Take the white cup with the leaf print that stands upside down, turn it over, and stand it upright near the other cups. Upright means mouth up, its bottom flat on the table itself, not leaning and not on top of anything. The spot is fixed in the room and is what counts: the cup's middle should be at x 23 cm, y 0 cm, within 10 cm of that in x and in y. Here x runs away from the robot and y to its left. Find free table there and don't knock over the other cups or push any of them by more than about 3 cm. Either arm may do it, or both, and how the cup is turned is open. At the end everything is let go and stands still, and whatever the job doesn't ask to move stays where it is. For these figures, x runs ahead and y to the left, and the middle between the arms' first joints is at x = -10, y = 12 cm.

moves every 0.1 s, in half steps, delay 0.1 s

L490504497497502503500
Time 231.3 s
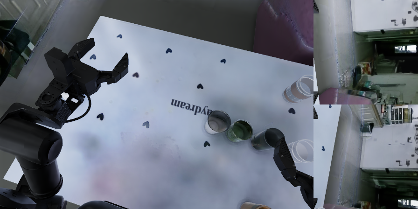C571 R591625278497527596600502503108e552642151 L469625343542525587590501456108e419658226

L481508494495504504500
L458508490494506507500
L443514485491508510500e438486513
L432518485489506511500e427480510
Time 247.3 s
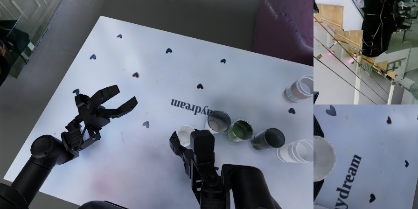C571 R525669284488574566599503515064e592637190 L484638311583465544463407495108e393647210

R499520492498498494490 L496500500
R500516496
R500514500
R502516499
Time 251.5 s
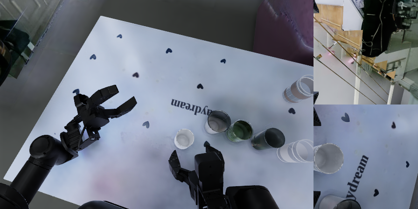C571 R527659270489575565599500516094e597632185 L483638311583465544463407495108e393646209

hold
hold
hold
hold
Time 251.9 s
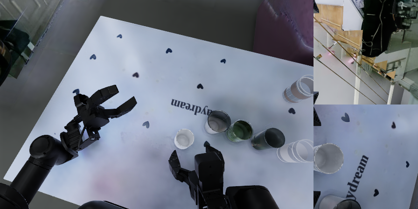C571 R527659270489575565599500516094e597632185 L483638311583465544463407495108e393646209

done
